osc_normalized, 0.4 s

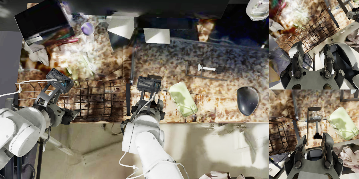R 462 -41 48, 62 -6 -78, -12 -99 -1, 53. L 417 207 137, 50 -28 -82, -48 -88 0, 66. Camera 187 -12 1055, 30 2 -95, 7 -100 0

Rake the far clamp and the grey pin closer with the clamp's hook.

[-0.073, 0.006, 0.001, 0.000, 0.000, 0.000, 0.79, 0.000, 0.000, 0.000, 0.000, 0.000, 0.000, -0.10]
